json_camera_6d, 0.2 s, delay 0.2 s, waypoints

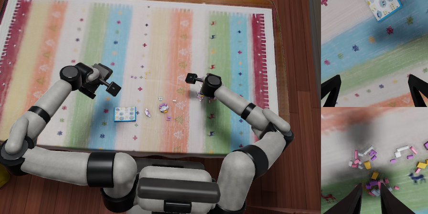R 215 -65 1254, 1 31 95, 36 -89 29, 23. L -248 -84 1110, 0 29 96, -53 81 -25, 89. Camera 1221, 0 -29 -96
{"right": {"position": [0.215, -0.065, 1.254], "rotation": [-0.933, -0.340, 0.117, 0.359, -0.887, 0.290], "gripper": 0.023}, "left": {"position": [-0.248, -0.084, 1.110], "rotation": [0.850, 0.505, -0.150, -0.527, 0.813, -0.247], "gripper": 0.089}}

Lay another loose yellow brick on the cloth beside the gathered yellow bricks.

{"right": {"position": [0.216, -0.067, 1.257], "rotation": [-0.933, -0.342, 0.110, 0.359, -0.891, 0.279], "gripper": 0.024}, "left": {"position": [-0.248, -0.084, 1.111], "rotation": [0.851, 0.504, -0.148, -0.526, 0.813, -0.250], "gripper": 0.090}}
